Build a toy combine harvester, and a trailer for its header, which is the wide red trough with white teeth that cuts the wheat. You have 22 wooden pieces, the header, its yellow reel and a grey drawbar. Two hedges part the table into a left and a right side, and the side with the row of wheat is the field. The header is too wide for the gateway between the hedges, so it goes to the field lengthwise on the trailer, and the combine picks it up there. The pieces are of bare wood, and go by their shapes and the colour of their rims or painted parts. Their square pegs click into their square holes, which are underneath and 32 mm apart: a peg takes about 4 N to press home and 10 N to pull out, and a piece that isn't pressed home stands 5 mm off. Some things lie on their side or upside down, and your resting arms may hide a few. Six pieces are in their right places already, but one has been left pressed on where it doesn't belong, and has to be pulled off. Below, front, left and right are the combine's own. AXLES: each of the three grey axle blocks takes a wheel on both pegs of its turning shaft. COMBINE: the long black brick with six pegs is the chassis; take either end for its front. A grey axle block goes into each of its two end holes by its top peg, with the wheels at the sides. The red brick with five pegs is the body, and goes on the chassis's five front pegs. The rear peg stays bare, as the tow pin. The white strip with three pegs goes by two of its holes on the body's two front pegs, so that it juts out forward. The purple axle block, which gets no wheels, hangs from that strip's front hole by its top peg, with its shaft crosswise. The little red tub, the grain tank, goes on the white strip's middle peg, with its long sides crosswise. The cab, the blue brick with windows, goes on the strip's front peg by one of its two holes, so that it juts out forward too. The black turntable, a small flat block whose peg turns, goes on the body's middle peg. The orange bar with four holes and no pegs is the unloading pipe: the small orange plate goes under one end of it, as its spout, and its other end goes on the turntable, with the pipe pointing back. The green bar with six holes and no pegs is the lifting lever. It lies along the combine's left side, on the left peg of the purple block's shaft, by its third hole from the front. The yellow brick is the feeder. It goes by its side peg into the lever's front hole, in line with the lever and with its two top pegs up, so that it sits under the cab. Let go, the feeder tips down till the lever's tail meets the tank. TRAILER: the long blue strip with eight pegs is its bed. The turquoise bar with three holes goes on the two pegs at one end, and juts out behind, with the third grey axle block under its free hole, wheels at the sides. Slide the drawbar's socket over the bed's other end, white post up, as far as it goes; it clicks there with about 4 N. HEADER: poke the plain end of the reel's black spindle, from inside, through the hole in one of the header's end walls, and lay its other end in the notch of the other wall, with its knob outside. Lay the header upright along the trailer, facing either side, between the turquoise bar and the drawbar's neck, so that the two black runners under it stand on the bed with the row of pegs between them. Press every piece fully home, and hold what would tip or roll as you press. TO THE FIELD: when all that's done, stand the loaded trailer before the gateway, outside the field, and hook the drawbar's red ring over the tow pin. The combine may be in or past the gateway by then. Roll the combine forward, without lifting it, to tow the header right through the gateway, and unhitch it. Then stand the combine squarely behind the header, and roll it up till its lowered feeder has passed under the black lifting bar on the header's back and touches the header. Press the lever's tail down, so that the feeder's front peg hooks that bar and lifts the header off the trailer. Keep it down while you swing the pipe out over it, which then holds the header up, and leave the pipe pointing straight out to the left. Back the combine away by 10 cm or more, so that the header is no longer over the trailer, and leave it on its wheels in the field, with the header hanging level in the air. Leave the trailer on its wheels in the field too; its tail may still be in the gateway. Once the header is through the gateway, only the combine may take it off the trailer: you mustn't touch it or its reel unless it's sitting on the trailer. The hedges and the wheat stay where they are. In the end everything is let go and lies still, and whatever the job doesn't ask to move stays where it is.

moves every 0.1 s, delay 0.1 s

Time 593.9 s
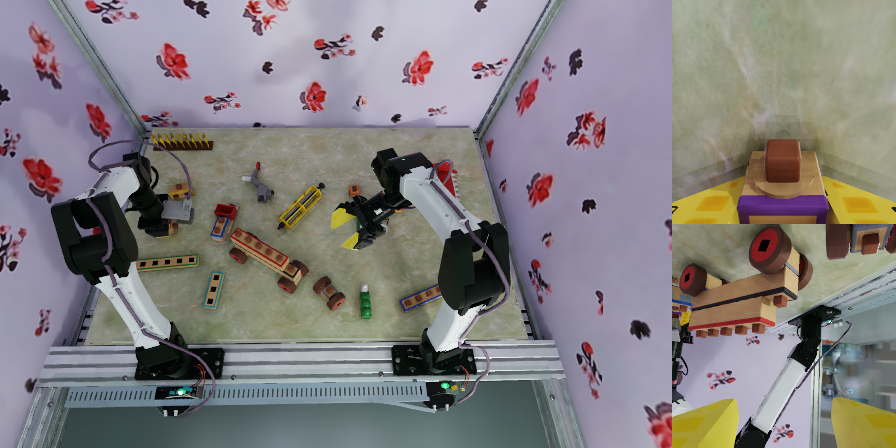C561 R503682345425557468544507410048 L382725372500600499511499401031

L501500500500499500471
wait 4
L501493500
L501485500
L499478501500496500490
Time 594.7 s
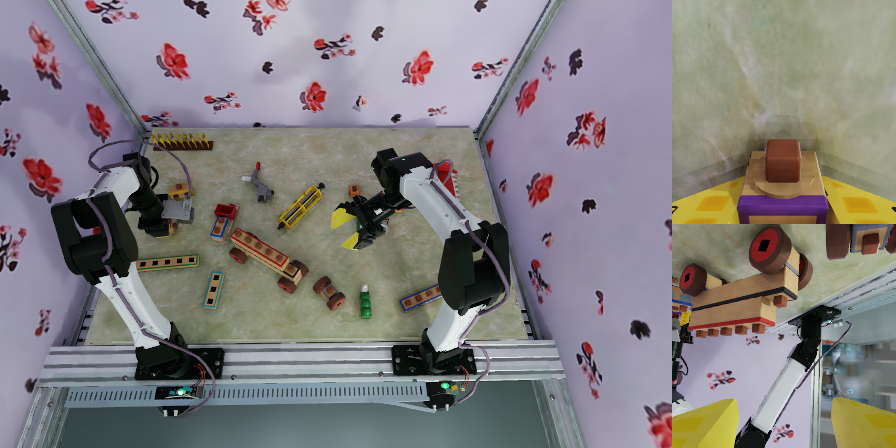C561 R503682345425557468544507410048 L382725372500600499512499401031

L498470502500491500490
L496469505501484500490
L494473506501479500490
L493479504500475500490
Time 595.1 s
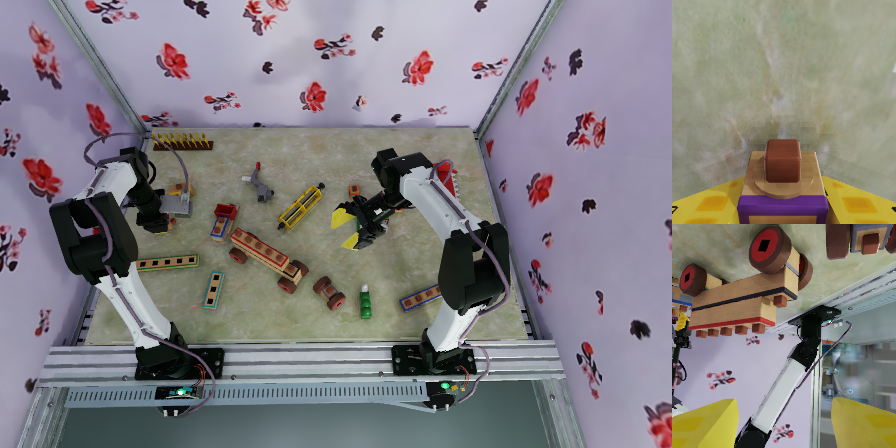C561 R503682345425557468544507410048 L381720374500600500523500403031

L492483503499473500490
L490487503499472500490
L490491503498471499490
L490492503498471499490
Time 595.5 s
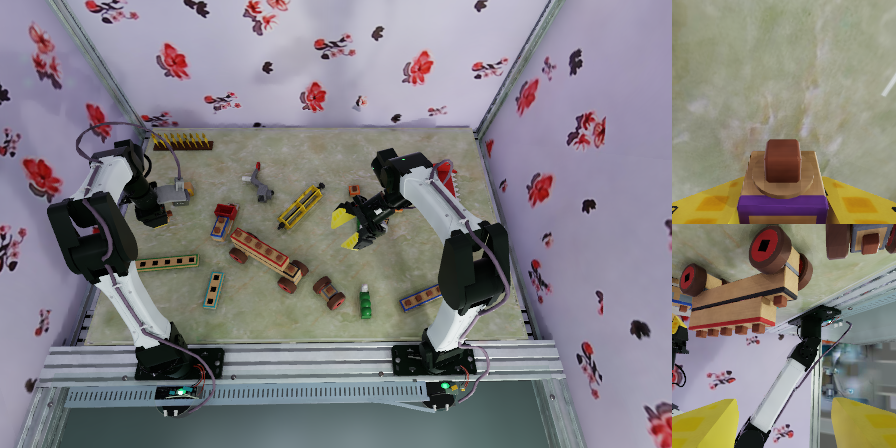C561 R503682345425557468544507410048 L380717376499600501544501410031

L490492504499471499490
L490492504499471500490
L490492504499471500490
L490492504499471500490
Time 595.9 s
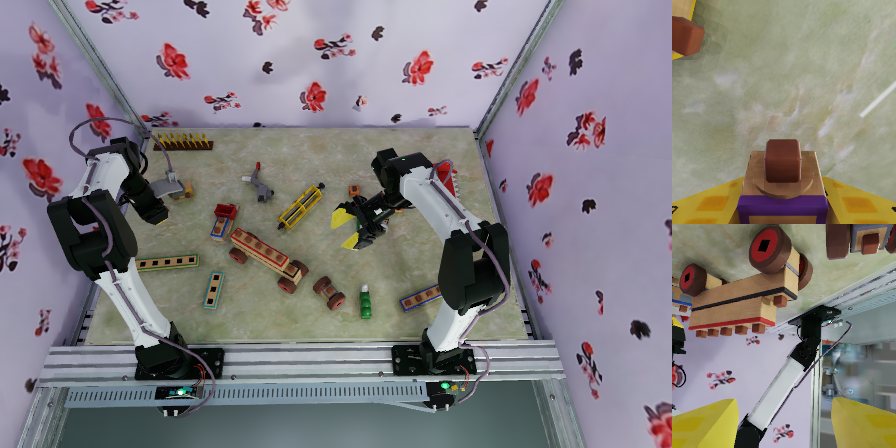C561 R503682345425557468544507410048 L378717378500600500569500428031

L489493504499471500490
L489493503500471500490
L489493504500471500490
L489493504500471500490
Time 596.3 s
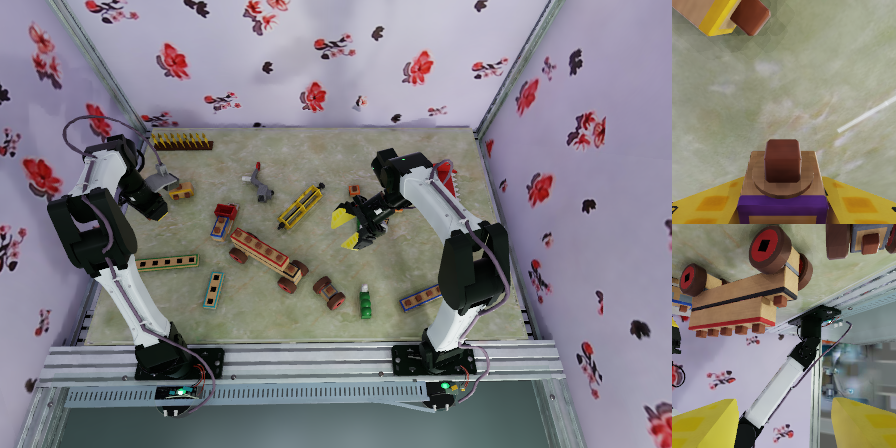C561 R503682345425557468544507410048 L376717379500600500586500450031

L488494506500471500490
L489494505500471500490
L489495504499471500490
L489495504499471499490
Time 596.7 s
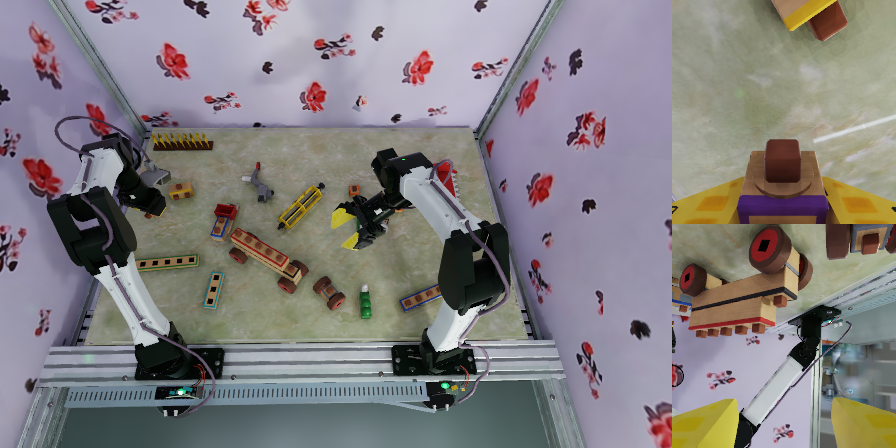C561 R503682345425557468544507410048 L374717381500600500596500471031

L489495504500471500490
L489496504500471500490
L489497503500471500490
L488498505500471500490
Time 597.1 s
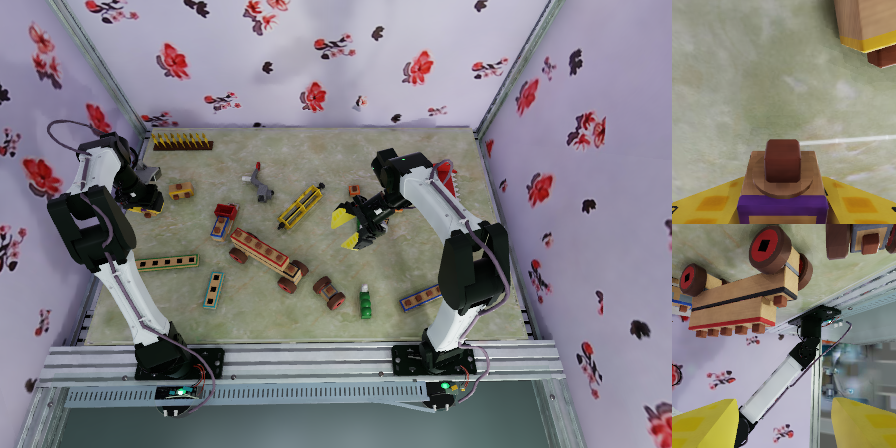C561 R503682345425557468544507410048 L372718382501600499600499498031

L488499505500472500490
L490497504500479500490
L491498503500483501490
L492499502500486501490
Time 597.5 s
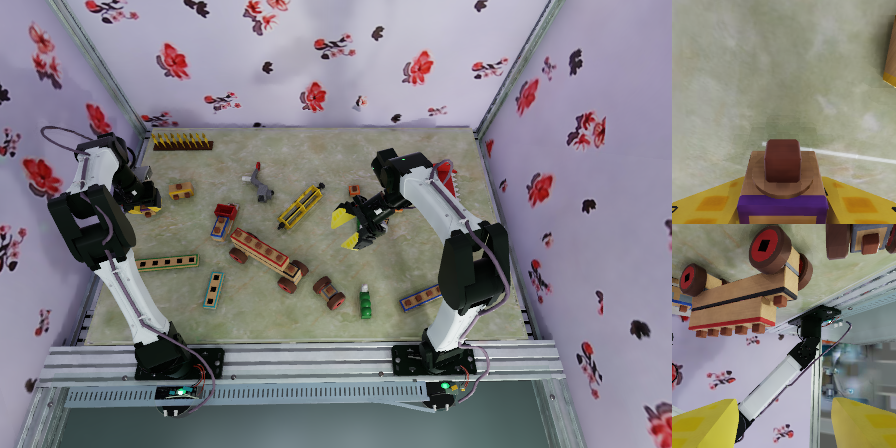C561 R503682345425557468544507410048 L370720383501600499597499522031

L491501503500487501490
L491501503501489501490
L491498503501492501490
L492495504502495502490
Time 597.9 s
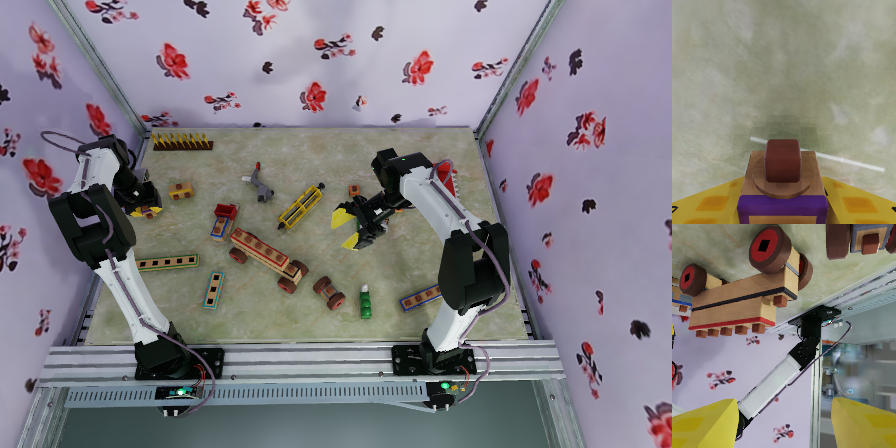C561 R503682345425557468544507410048 L370721383502600497594499534031

L492495505502497502490
L493495505502498502490
L493495505
L493495505
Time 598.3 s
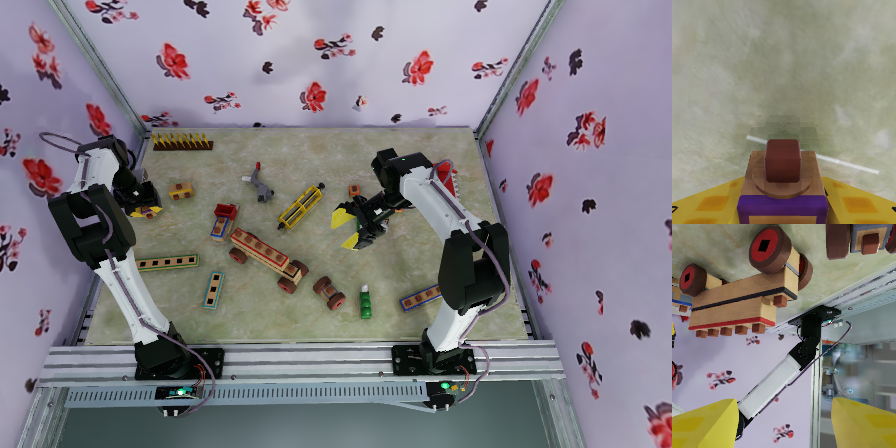C561 R503682345425557468544507410048 L370721383502600497593499536031

L493495505
L493495505
L493495504
L494497502
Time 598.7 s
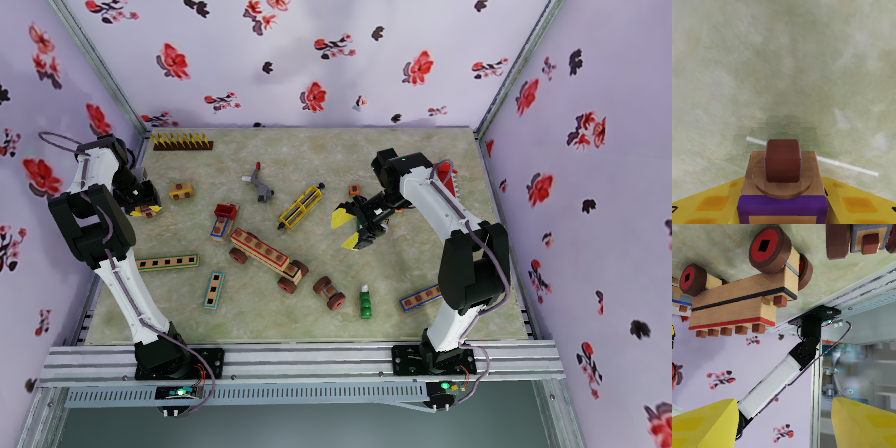C561 R503682345425557468544507410048 L369721384502600499593499536031

L496499501
L497499500
L497499501
L497499501
L497499501
L497499500
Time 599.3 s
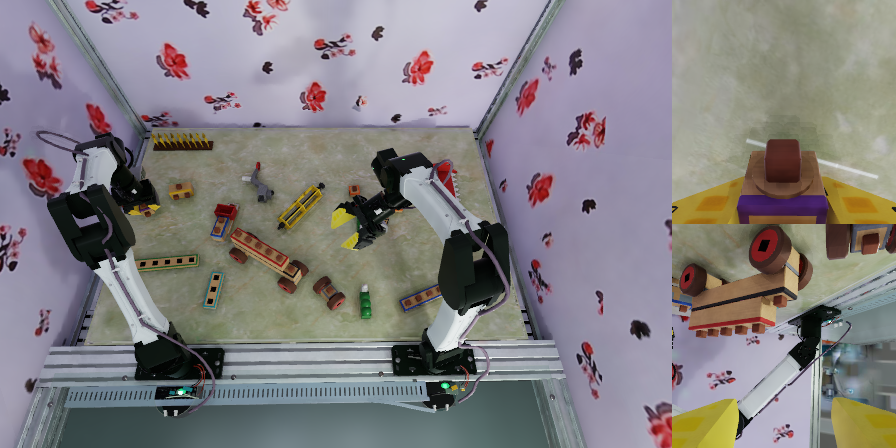C561 R503682345425557468544507410048 L368720384501600499593499537031

L497499500
L498499500
L498499499
L498500499
L498500499
L498500499
L498504499
L498507499
L499508499
L499511498
L500514496
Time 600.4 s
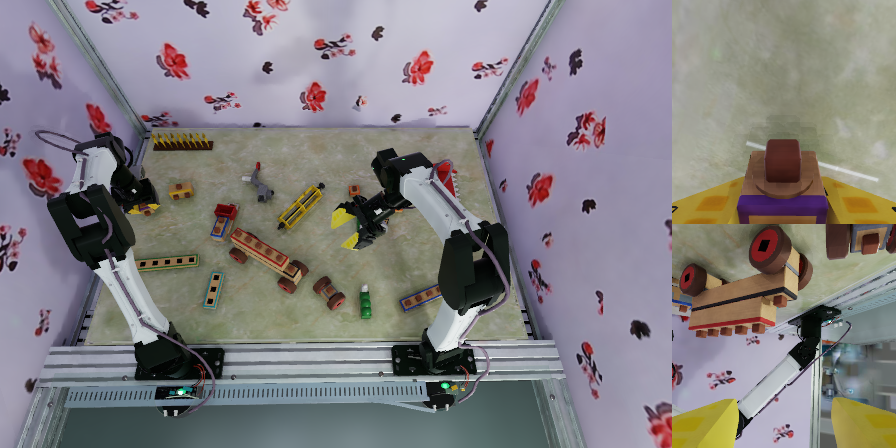C561 R503682345425557468544507410048 L368720385501600501593499537031

L501517495
L501514495
L500513496
L500512497
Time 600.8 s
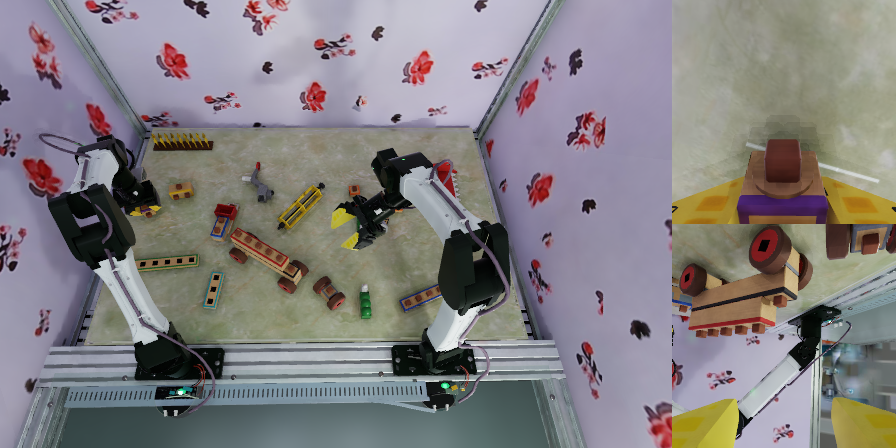C561 R503682345425557468544507410048 L368723385501600501593499537031

L501511496
L501510495
L501509495
L501508495
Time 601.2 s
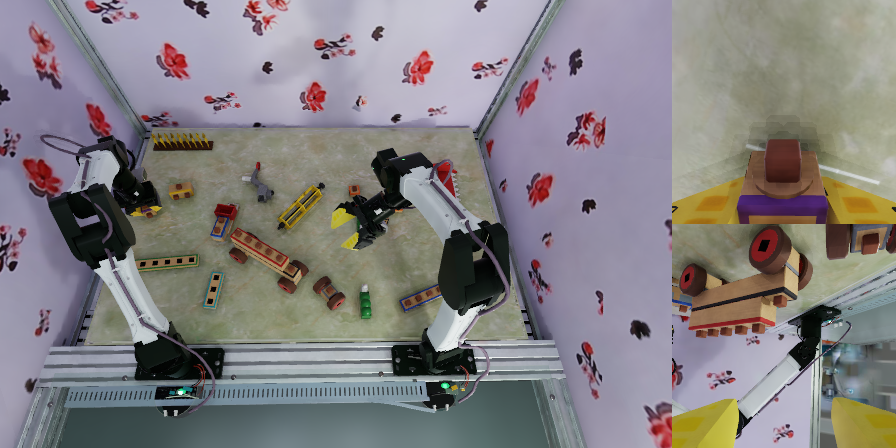C561 R503682345425557468544507410048 L368724385501600501593499537031

L501508495
L501508495
L501508495
L501508494
L501506495
L501505496
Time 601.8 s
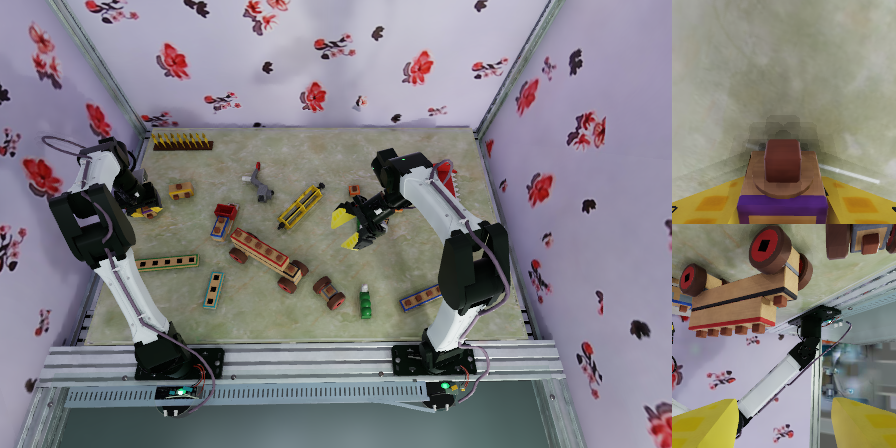C561 R503682345425557468544507410048 L368725385501600500593499537031

L500504497
L501504497
L500504497
L501504497
L501504497
L500504497
L501504497
L501504497
L501504497
L501506497
L501507497
L501506497
L500505497
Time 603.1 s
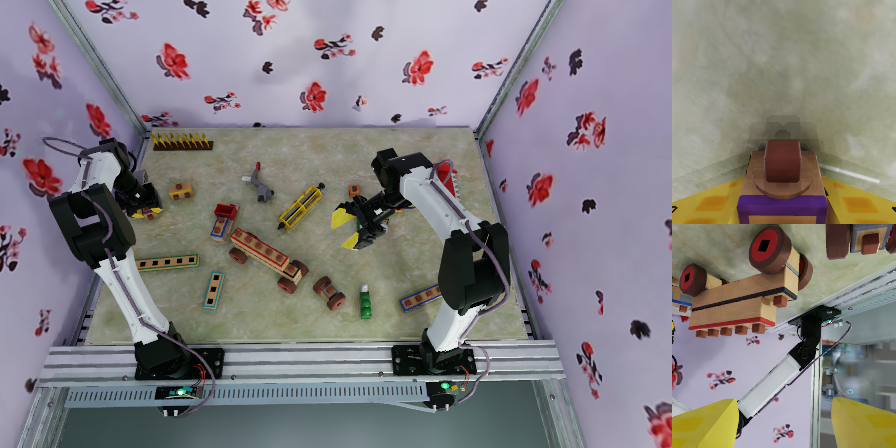C561 R503682345425557468544507410048 L368725385501600500593499537031

L501505497
L501505497
L501505497
L501505497
L501505497
L501505497
L501505497
L501505497
L501505496
L501505496
L501505496
L500502499
L499499501500500500490
L499499501500500500518
L499499502501500501518
L499499502501500501515
L499499502
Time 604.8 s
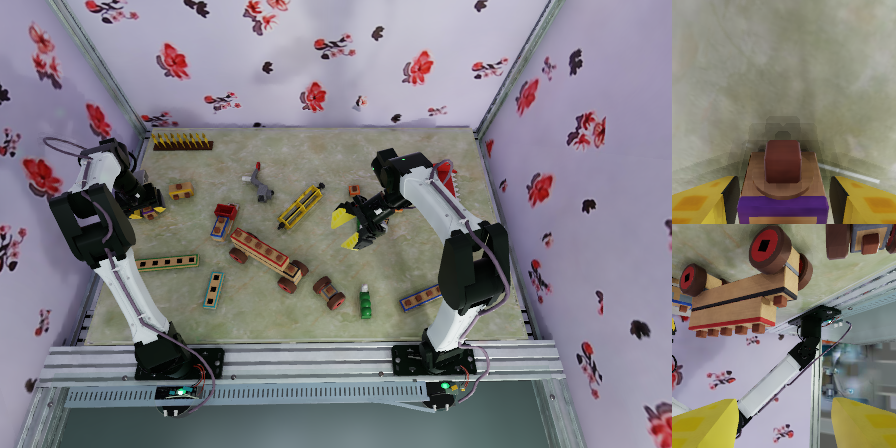C561 R503682345425557468544507410048 L368725385501600500593499537047

L499498501
L499498501
L500490501
L500481500
L500468502501500501500
L500455504503500502500
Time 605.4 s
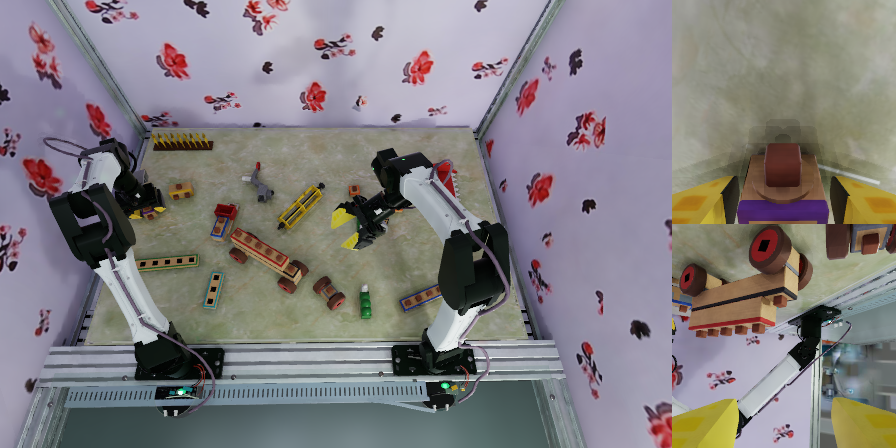C561 R503682345425557468544507410048 L368725385501600500593499537047

L502452513510502505536
L506454517516503508536
L510459522522504511519
L510460530528504514500
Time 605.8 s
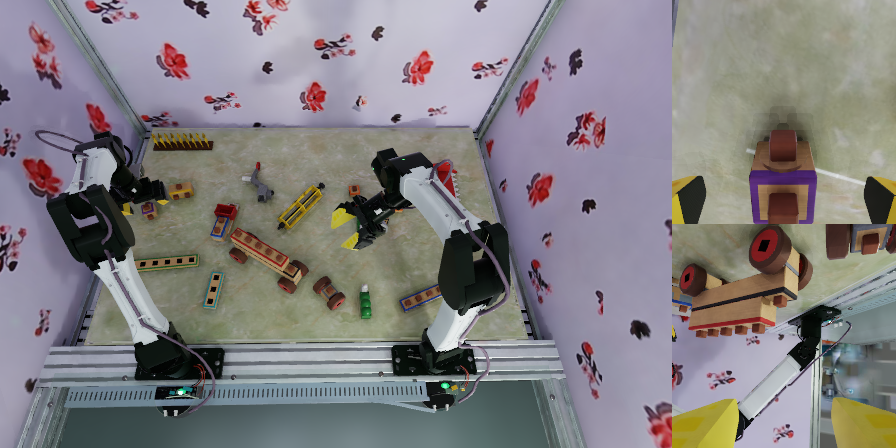C561 R503682345425557468544507410048 L368720386499600505593499537083

L511465537532505515500
L509468541534504516500
L508469540536503515500
L507465541538503515500
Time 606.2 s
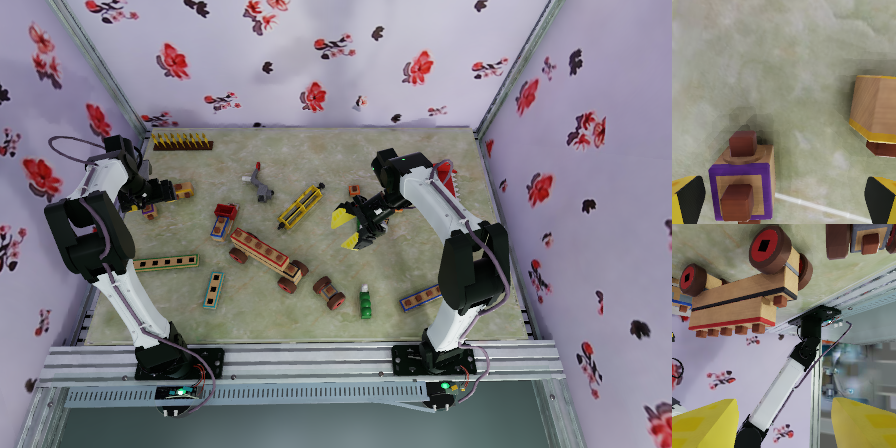C561 R503682345425557468544507410048 L374720389489596527595502532083

L508460540539503515500
L509455540541503514500
L511452536542503514500
L512449533543503513500
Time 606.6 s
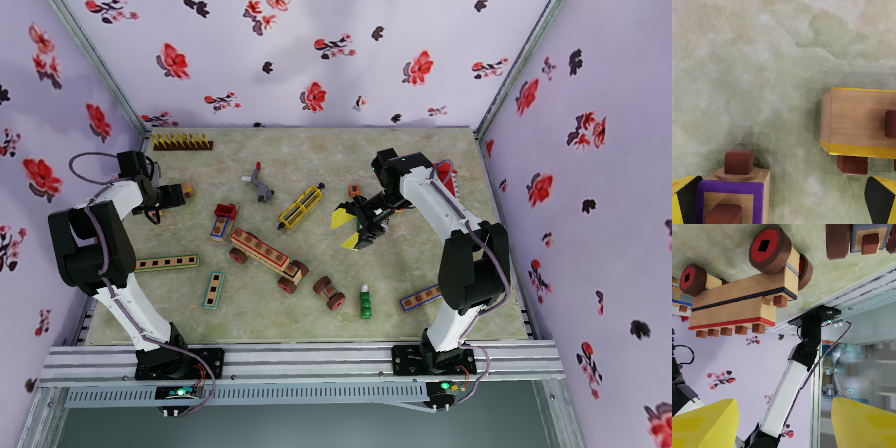C561 R503682345425557468544507410048 L377721392482587546595504530083

L513446529543502512500
L514442526544502512500
L515440521545502511500
L516438516546502510500
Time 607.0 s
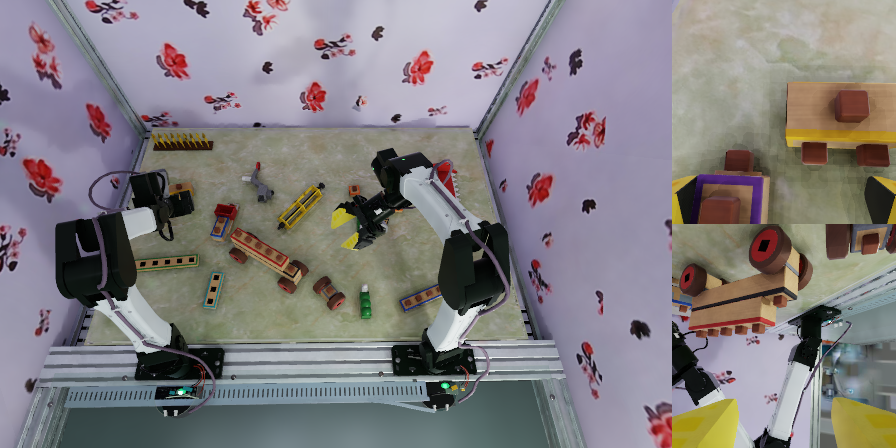C561 R503682345425557468544507410048 L383722391477568569596504528083

L515439513546502509500
L515439511546502509500
L510439516539501507500
L506449520532501506500
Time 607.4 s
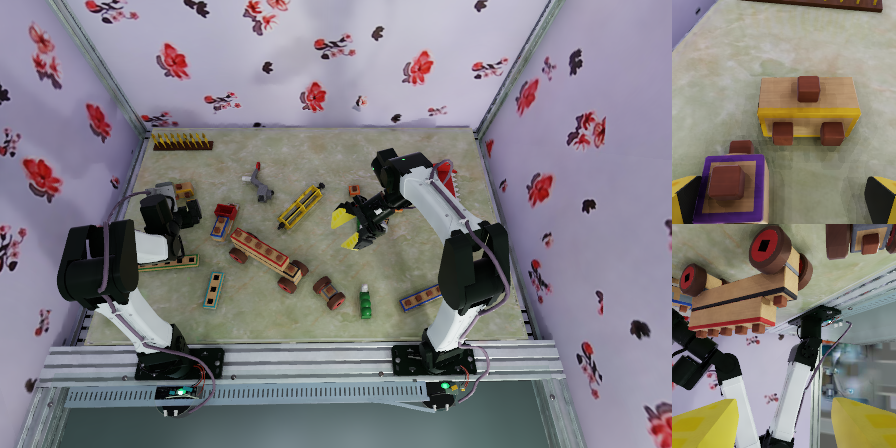C561 R503682345425557468544507410048 L388718388476546586597502526083

L503462521526500504500
L503475516520500503500
L504481512517500503500
L504476511515501502500
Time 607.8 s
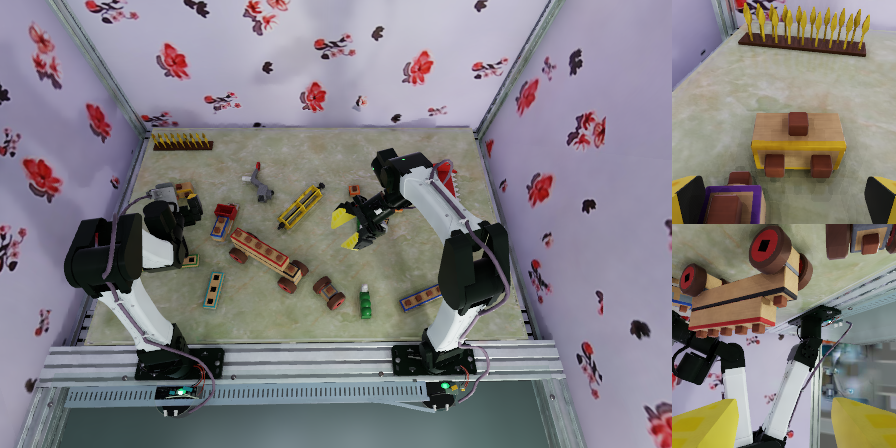C561 R503682345425557468544507410048 L388718391475535590596501527083

L504476510513501502500
L505480507509501501500
L505485506507501501500
L505488505505501501500
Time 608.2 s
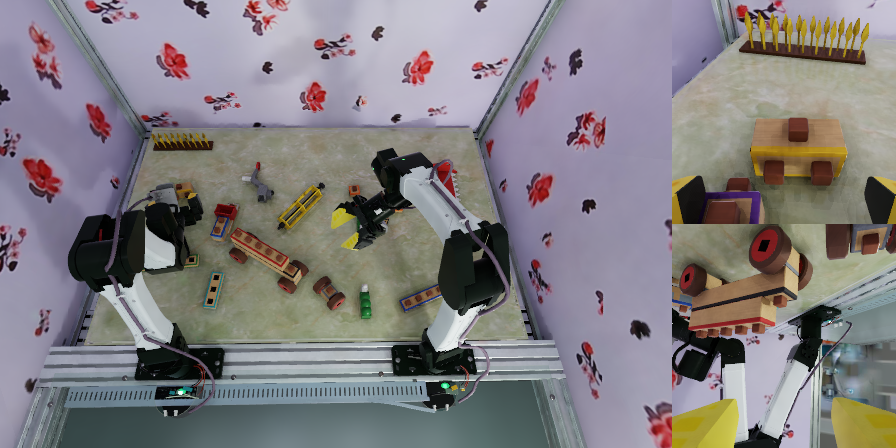C561 R503682345425557468544507410048 L388717392474532591596501527083

L505487505505501501500
L505486506505501501500
L505486505505501501500
L505486506505501501500
L505486505505501501500
L505486505505501501500
L505486506505501501500
L505486505505501501500
L505486506505501501500
L505486506505501501500
L505486505505501501500
L505486505505501501500
L505486505505501501500
L504492512505501501500
L503498519505501501500
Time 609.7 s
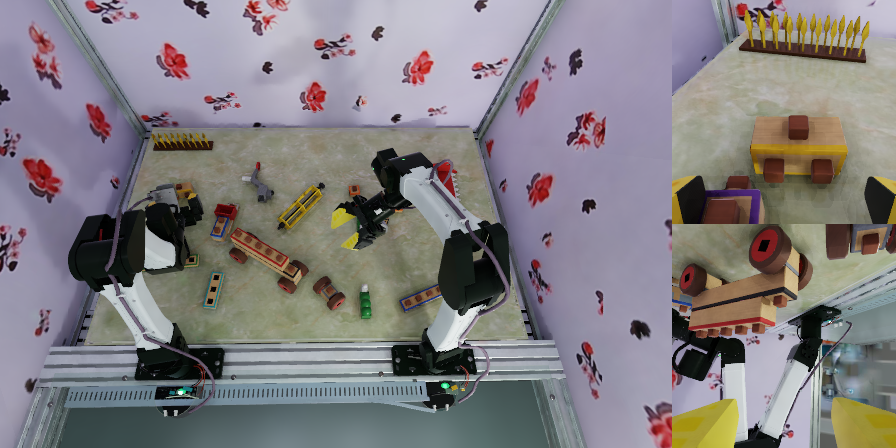C561 R503682345425557468544507410048 L388718392474532591596501527083

L501503525505501501500
L502506526504502500500
L502499525506502500500
L502487523508502501500
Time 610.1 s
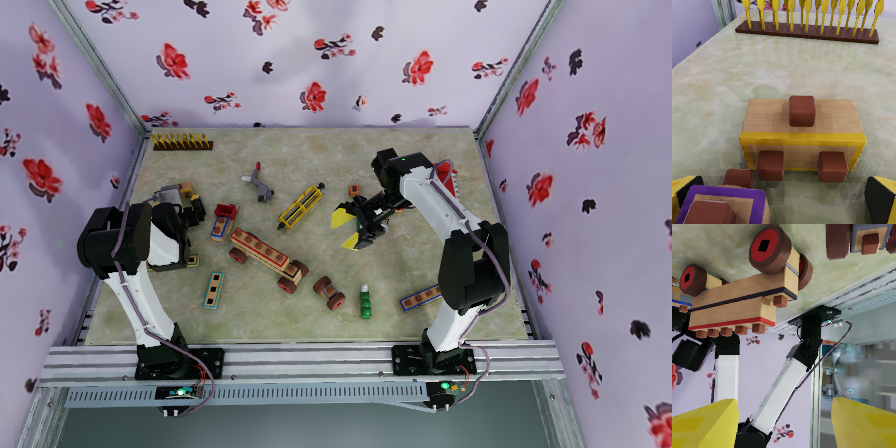C561 R503682345425557468544507410048 L387725396473535590596501528083

L501484523508502501500
L501485521507502502500
L501486521507502502500
L501488520506502502500
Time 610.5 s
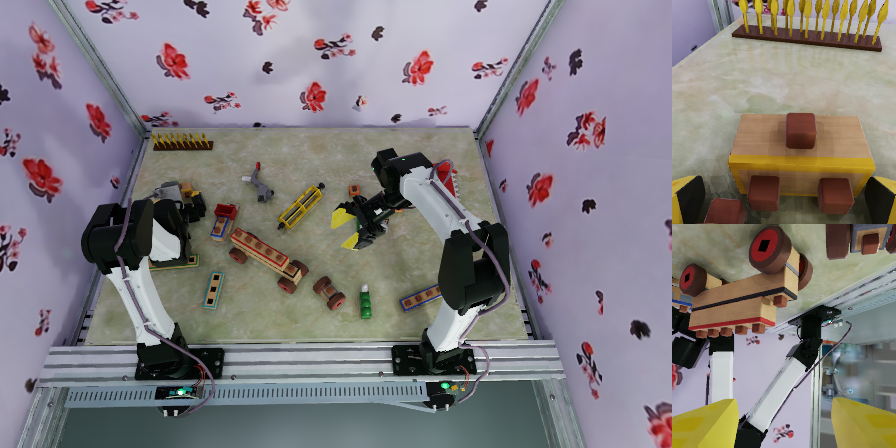C561 R503682345425557468544507410048 L386725400473532591596500528083

L501488517506502502500
L501489516505502502500
L501490516504502502500
L501490515504502502500
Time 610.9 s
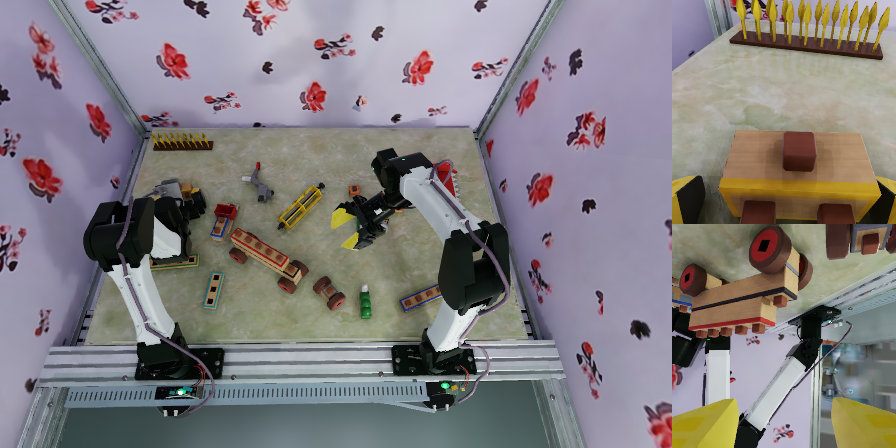C561 R503682345425557468544507410048 L386725402473531591596500528083

L501490513504502502500
L502491511503502502500
L502491510503502502500
L502490510503502502500
L502491510503502502500
L502491510503502502500
L502491510503502502500
L502490510503502502500
L502490510503502502500
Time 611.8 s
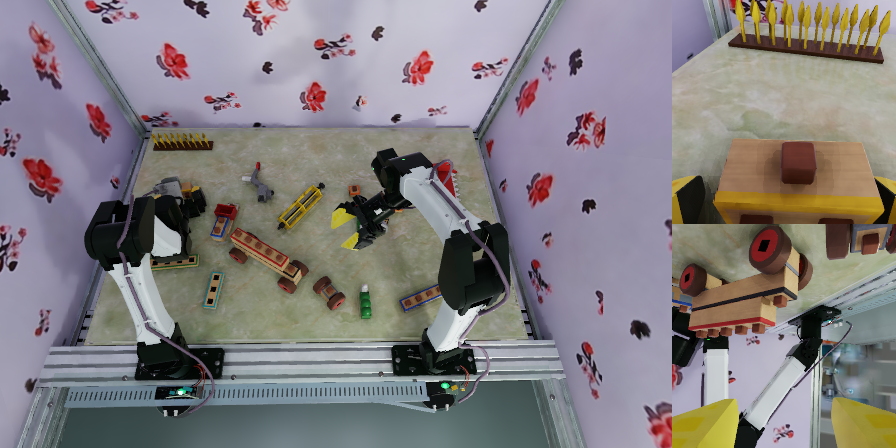C561 R503682345425557468544507410048 L386725403473530591596500528083

L502491508503502502500
L502492507503502502500
L502492507503502502500
L502491507503502502500
L502491507503502502500
L502491507503502502500
L502491507503502502500
L502491507503502502500
L502492506503502502500
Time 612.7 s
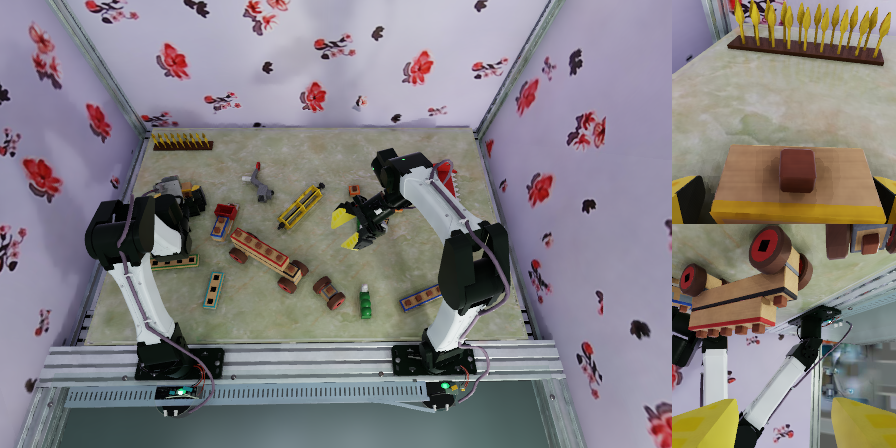C561 R503682345425557468544507410048 L386724404474530592596500528083

L502493505502502501500
L502495503
L501495502
L501496502
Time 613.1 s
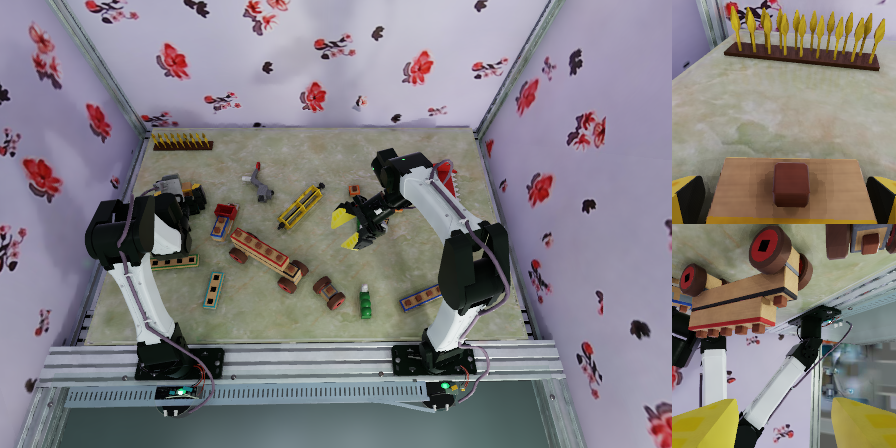C561 R503682345425557468544507410048 L386723405474529592596501527083

L501496502
L501496502
L501496502
L500496502
L500496502
L501497501
L500497501
L500497500
L500497501
L500497501
L500497500
L500497501
L500497500
L500497500
L500497500
L500497500501500500460
L500497501501500500460
L500497500501500500460
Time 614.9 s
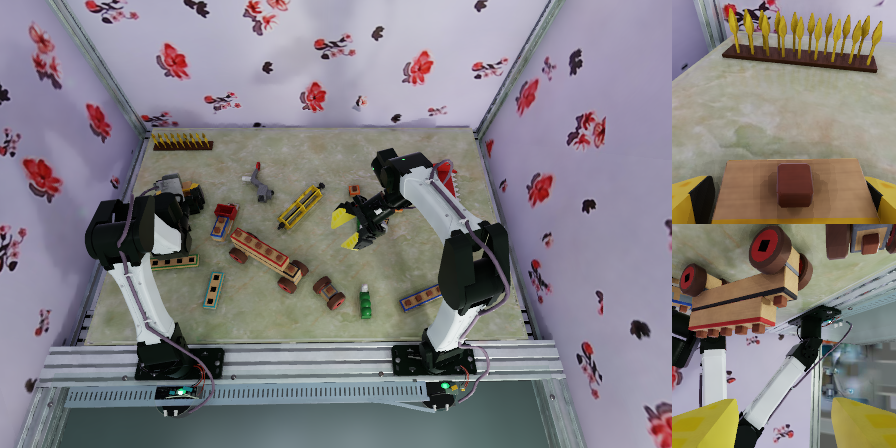C561 R503682345425557468544507410048 L386723405475529592597501526073

L500497500501500500460
L500497500501500500460
L500497500
L500497500
L500498500
L500497500
L500497500
L500498500
L500498500
L500498500
L500498500
L500498500
L500498500
L500498500
L500498500
L500498500501500500514
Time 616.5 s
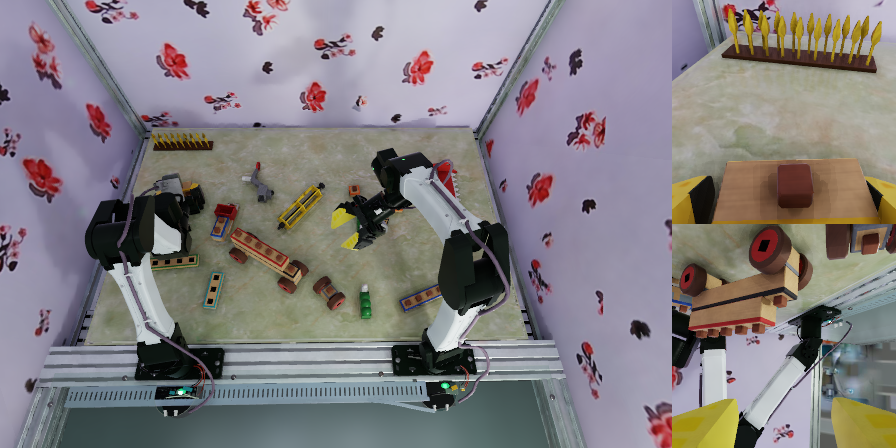C561 R503682345425557468544507410048 L386723405475529593597501526073

L500498500501500500512
L500498500501500500510
L500498500
L500498500
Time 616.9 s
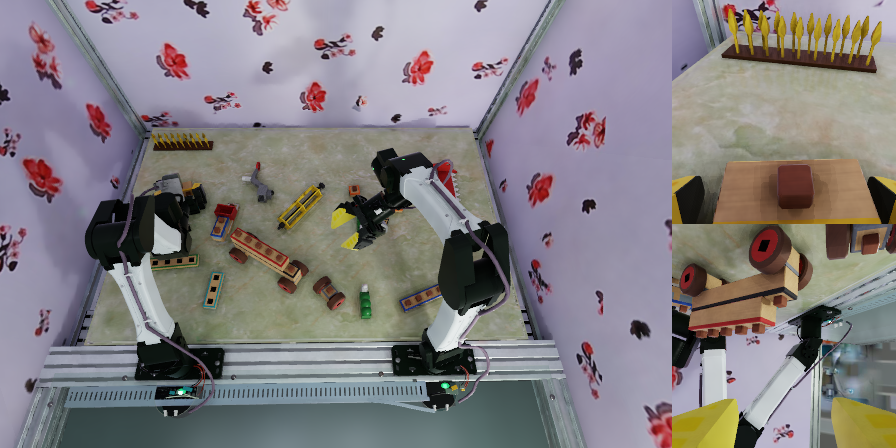C561 R503682345425557468544507410048 L386723405475528593597501526084

hold
L502494492
L504489484
L507484474
